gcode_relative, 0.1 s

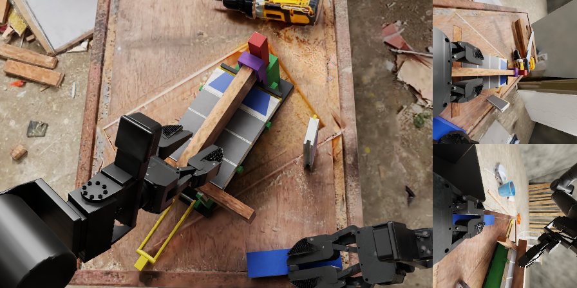R 208 -65 40, 18 89 -41, 98 -22 -4, 10. L 434 16 125, 48 -57 -67, -76 -65 0, 40. Camera 141 -52 849, 36 5 -93, -29 -94 -17

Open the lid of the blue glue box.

T1 G91 G1 X1.9 Y-0.4 Z2.7 A0.6 B3.7 C-0.1 S0.0
T2 G91 G1 X0.0 Y0.0 Z0.0 A0.0 B0.0 C0.0 S40.0
